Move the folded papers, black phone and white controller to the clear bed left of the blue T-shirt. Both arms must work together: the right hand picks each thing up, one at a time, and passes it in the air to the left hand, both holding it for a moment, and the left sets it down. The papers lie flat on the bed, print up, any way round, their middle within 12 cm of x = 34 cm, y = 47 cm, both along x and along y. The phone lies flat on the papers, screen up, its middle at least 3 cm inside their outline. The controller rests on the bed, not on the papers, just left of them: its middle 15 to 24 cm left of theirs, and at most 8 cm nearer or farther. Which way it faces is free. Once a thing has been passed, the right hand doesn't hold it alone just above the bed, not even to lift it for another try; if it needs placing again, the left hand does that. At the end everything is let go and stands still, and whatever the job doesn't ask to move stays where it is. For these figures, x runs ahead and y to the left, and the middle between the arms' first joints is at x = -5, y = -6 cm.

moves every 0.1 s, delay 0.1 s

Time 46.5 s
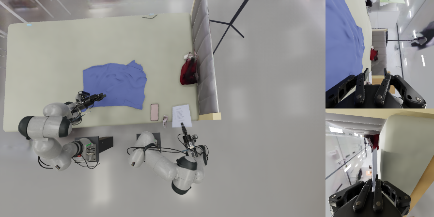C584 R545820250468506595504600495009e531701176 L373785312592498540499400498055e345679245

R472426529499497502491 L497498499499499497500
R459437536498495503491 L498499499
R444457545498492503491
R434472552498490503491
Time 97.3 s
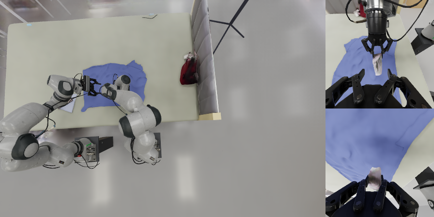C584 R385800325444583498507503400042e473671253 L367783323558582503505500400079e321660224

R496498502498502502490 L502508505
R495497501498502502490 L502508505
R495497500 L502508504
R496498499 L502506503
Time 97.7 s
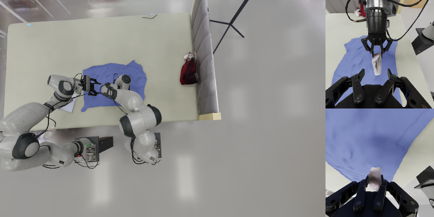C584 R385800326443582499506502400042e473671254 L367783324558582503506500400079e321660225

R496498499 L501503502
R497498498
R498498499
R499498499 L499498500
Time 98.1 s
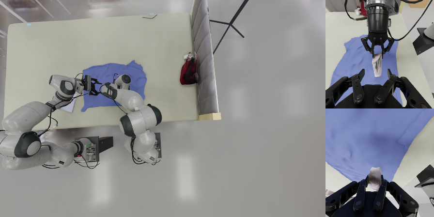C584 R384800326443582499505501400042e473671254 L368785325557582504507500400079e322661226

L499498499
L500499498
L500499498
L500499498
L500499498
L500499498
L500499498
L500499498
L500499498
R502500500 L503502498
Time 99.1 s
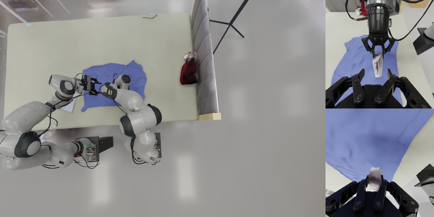C584 R384800325442582498504501400042e473671254 L368785325557582504507500400079e322661226

R502500500 L505506498
L510514499501502500500
L513522499
L510521501
L510524502
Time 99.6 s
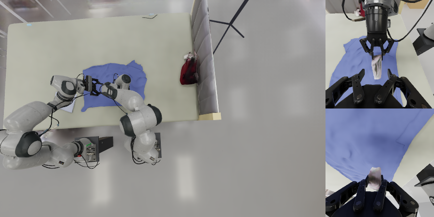C584 R384800326442582498504501400042e473671254 L370786324559581504506500400079e323661227

L509523504
L509520505
L509518506
L508516507
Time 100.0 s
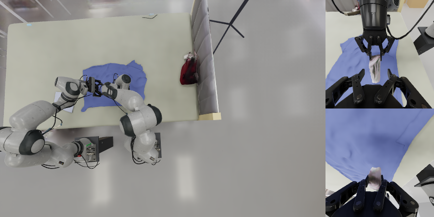C584 R384800326442582498505501400042e473671254 L373791323558581503506500400079e325662230

L508515508
L507515508
L505512508
L505512507
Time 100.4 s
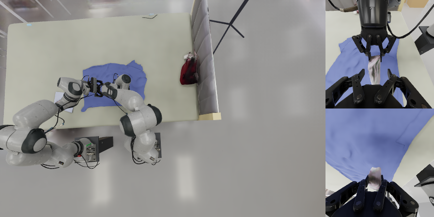C584 R384800326442582498505501400042e473671254 L375794323558581503506500400079e327663231

L506512507
L505511507
L504510507
L502508507
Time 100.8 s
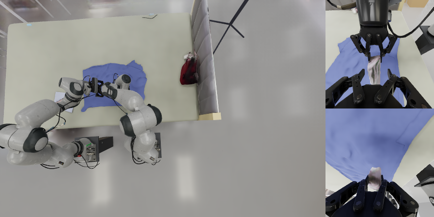C584 R384800326442582498505501400042e473671254 L376796323558581503505500400079e328664233

L502507506
L501506506
L501506506
L501505505
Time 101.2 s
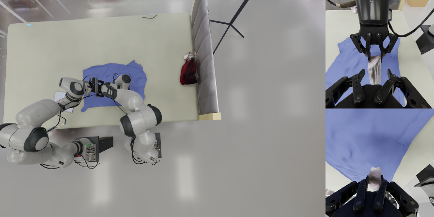C584 R384800326442582498505501400042e473671254 L376797324558581503505500400079e328665233

L501504504
L500502502
L500501501
hold
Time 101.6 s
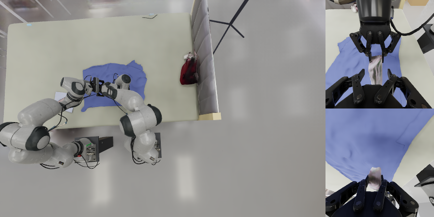C584 R384800326442582498505501400042e473671254 L377798325557582504505501400079e329666234

hold
L499498500
L499498500
hold
hold
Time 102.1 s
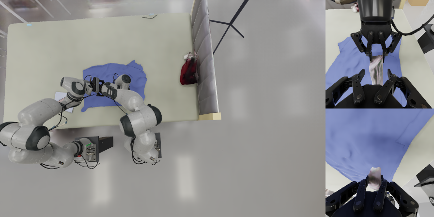C584 R384800325442582498505501400042e473671254 L377798325557582504506501400079e329666235

hold
L500499498
hold
L500499498500501500460
L500499499500501500460
L500499499500501500460
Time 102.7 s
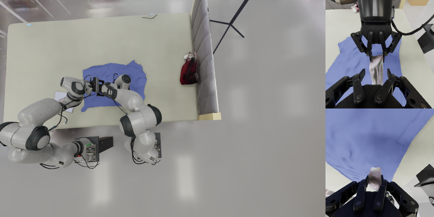C584 R384800325442582498505501400042e473671254 L377798325557582504505501400071e329666235

L500499499500500500460
L500499499500500500460
L500499499500500500460
L499499499500500500460
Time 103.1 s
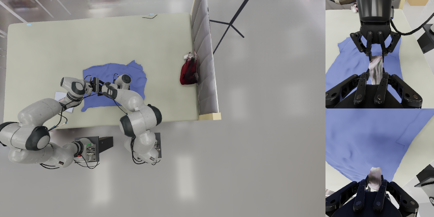C584 R385800326442582498505501400042e473671254 L377798325558582504505501400043e329666235

L499499499500500500460
L499499499500500500460
hold
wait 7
R500501499500500500540
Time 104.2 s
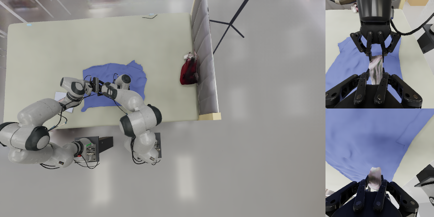C584 R384800326442582498505501400042e473671254 L377798325558582504505501400043e329665234

R500501499500500500540
R500501499500500500540
R501501500500500500539
R501500501500500500530
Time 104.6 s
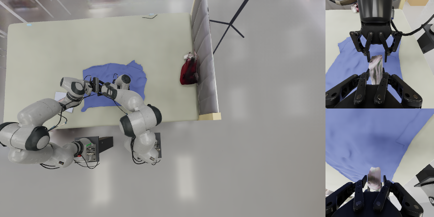C584 R384800325442582498505501400064e473671254 L376798325558582504505501400043e329665234

R501500502500500500520
R501500502500500500511
R501500502
R501500502
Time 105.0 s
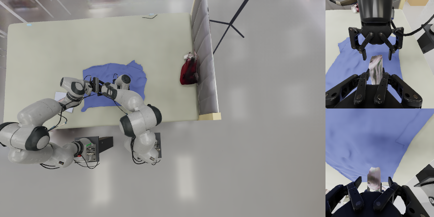C584 R384800325442582498505501400089e473671254 L376798325558582504505501400043e329665234

R501500502
R501500502
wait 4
R500499501
R501498500
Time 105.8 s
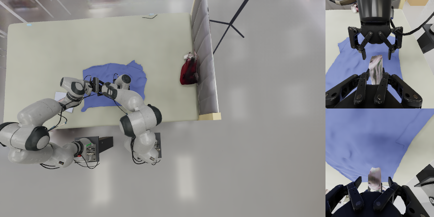C584 R385800325442582498505501400089e473671254 L376798325557582504505501400043e329665234

R507490500 L491500499500499500490
R512483500 L482501498500498500490
R522472500 L458502495500495499490
R530464499 L438502493501492498490
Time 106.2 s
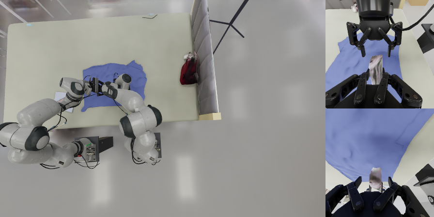C584 R386798326442581497505500400089e474670252 L374799324557582504506501400043e328665234

R540462495 L421501490501490497490
R547463491 L414499488501489495490
R553467487501500497500 L414497486501488494490
R556470485501500496500 L416497486501488494490
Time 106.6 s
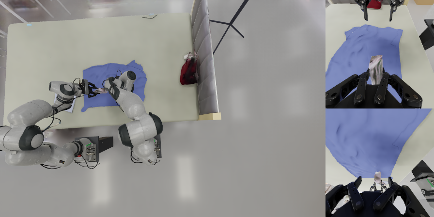C584 R396785327439579497505500400089e473663241 L350801322556582509515501401043e321663232

R553476485501500495500 L418497487501488494490
R549480486502501494500 L419497489501488494490
R536489488502501494500 L419498490502488495490
R524496491502501493500 L417499491502489495490
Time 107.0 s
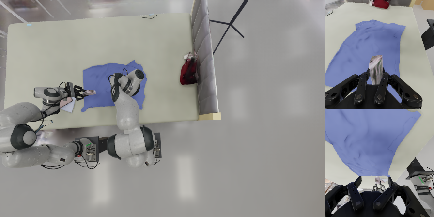C584 R409775324438578497505500400089e463657228 L323801318558580517527500404043e313662230

R515502493501501494500 L416500491502489496490
R510505495501500496500 L414502491501490496490
R508505497 L413504492501490497490
R506505498 L411507494501490497490e472514521
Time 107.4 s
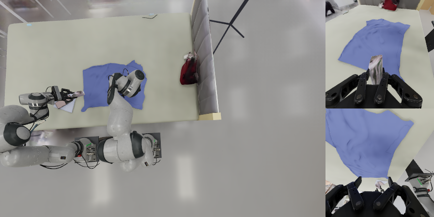C584 R413774323442581497506501400089e454656222 L301800314559577525538501407043e307661229

R505505499 L409508497500490498490e470518526
R505505499 L407509497500490497490
R505504499 L407510498500491497490
R503503500 L406512497500491497490
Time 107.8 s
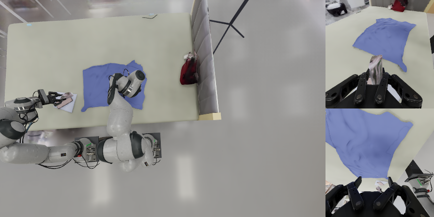C584 R414774322442582497506501400089e454656222 L274800309557575534549501413043e299664232

L405513497500491498490
L405514497500491498490
L404514497500491498490
L404514498501491497490e448542523
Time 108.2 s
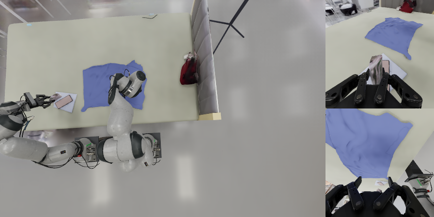C584 R414775322442581497506501400089e454656222 L244801305555573542560501420043e288671238

L407517500501491497490e446545519
L411519501501491497490
L427528504501493497490
L441536508500495496490
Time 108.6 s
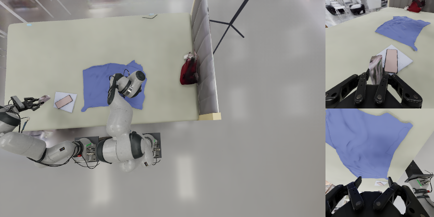C584 R414775322442582497506501400089e453656222 L218803301551572548567502426043e275680241

L457545511500497496490
L466550513499499497490
L474546512
L480541511
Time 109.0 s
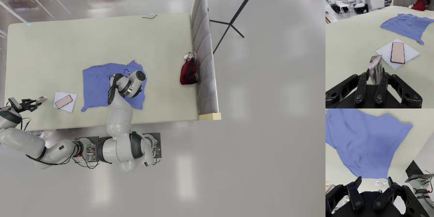C584 R414775322443582498506501400089e453656222 L206812300550572549569501428043e265691244

L486532510
L490525509e482525501
L493518509502499498490e485519499
L494514508
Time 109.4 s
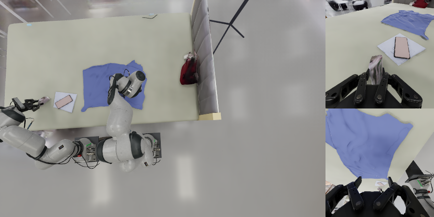C584 R414775322443582498506501400089e453656222 L203820301551572548569499428043e261698246

L493512506
L494510505
L495510505
L495510505
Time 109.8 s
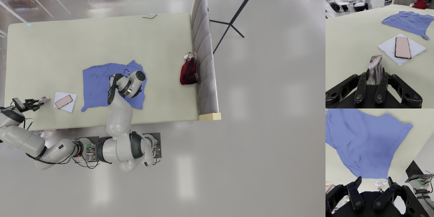C584 R414775322443582498506501400089e453656222 L203821301551571549569499428043e260699246

L495510505
L495509505
L496507504
L497504503
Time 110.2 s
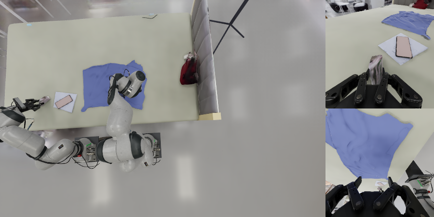C584 R414775322443582498506501400089e453656222 L202823302552570549569499428043e259700246

L498501502
hold
hold
hold
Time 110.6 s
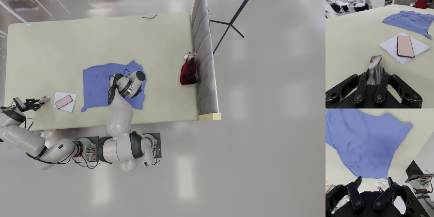C584 R414775322442582498505501400089e453656222 L201824303551570549569500428043e258702246

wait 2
L501499499500500500536
L501499499500500500536
L501499499500500500536
L501499499500500500527
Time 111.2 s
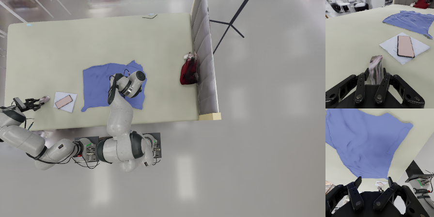C584 R414775322442582498505501400089e454656222 L201824303551570549570500428055e258702246

L501499499500500500519
L501499499500500500510
hold
hold
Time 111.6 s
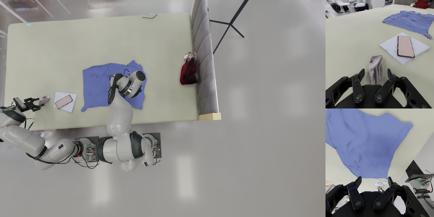C584 R414775322442582498505501400089e454656222 L201824303551570549570500428079e258702246

hold
hold
hold
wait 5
L498495498
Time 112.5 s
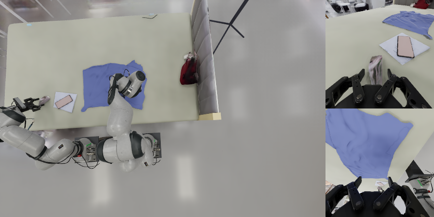C584 R414775322442582498505501400089e454656222 L201824303551570550570500428079e258701246

L495489495
L489475489
L485463483
L482449477
L480440473
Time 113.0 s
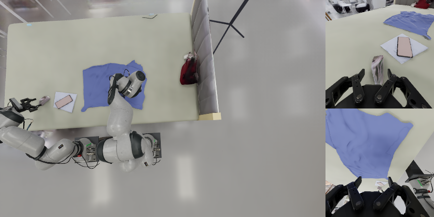C584 R414775322442582498505501400089e454656222 L198819302550571551571501429079e259699244

L482446476
L486456481499502498500
L493475489498502498500
L498491495498502498500
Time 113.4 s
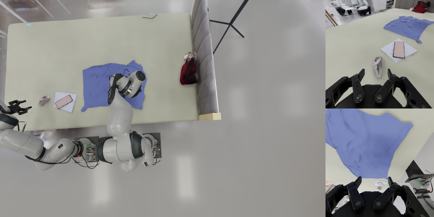C584 R414775322442582498505501400089e454656222 L191801294549570552571502430079e259692239

L501500499498503498500
L502503499498503498500
L502503499497503498500
L501503499497503498500
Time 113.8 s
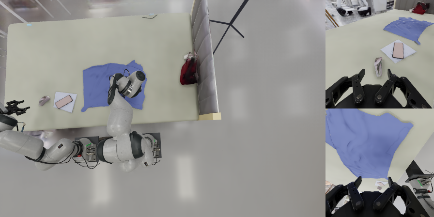C584 R414775322442582498505501400089e454656222 L191799293549570552571502430079e259691238

L500503500498502499500
L498504501
L498504500
L499503499
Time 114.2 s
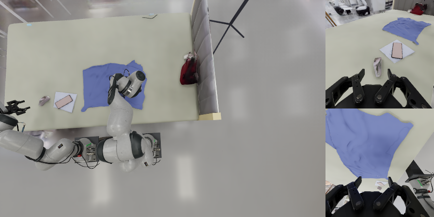C584 R414775322442582498505501400089e454656222 L192800293551570550570500429079e259692238

hold
hold
L499498499
L499498499
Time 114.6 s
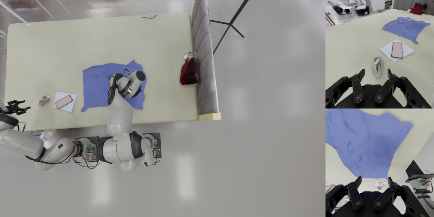C584 R414775322442582498505501400089e454656222 L192801293551570549570499428079e258693238

hold
hold
hold
hold
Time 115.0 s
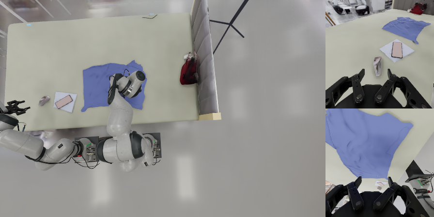C584 R414775322442582498505501400089e454656222 L191800293551570549570500428079e258693238

hold
hold
hold
hold
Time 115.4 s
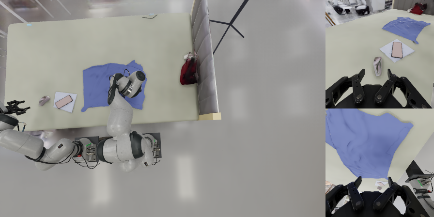C584 R414775322442582498505501400089e454656222 L191800293551570549570500428079e258693238

hold
hold
hold
hold
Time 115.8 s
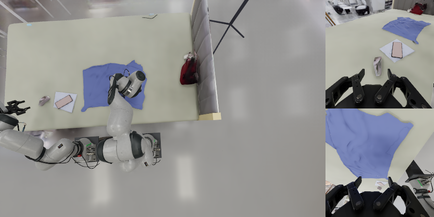C584 R414775322442582498505501400089e454656222 L191800293551570549570500428079e258693238

hold
hold
hold
hold
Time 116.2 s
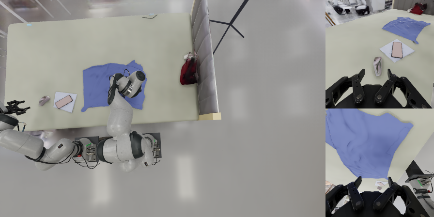C584 R414775322442582498505501400089e454656222 L191800293551570549570500428079e258693238

done
